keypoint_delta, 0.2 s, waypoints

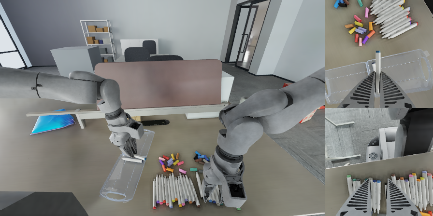R 176 524 247, -1 100 0, -100 -1 9, 44. L -142 485 417, 14 99 9, -39 13 -91, 11. Base. Camera 568, -1 50 87, 100 1 0

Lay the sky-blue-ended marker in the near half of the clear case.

R501508498504499497495500498 L488511510481499493465506476 B500500500
